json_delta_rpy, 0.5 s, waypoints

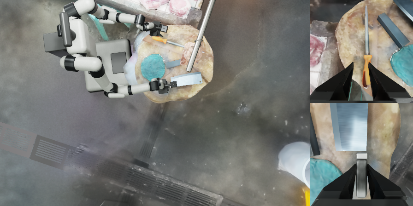R 535 -328 41, 33 1 -94, 3 -100 -1, 28. L 558 48 99, 56 -25 -79, -41 -91 0, 38. Base. Camera 500 -448 2003, -3 1 -100, 99 -13 -3

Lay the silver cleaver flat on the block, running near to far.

{"right": {"position": {"x": -27.7, "y": -25.9, "z": 3.7}, "grip": 0.00}, "left": {"position": {"x": -0.1, "y": 0.3, "z": 1.0}, "rotation": {"roll": -0.3, "pitch": -0.1, "yaw": 0.1}, "grip": 0.44}, "base": {"forward": 0.0, "left": 0.0, "turn_left": 0.1}}
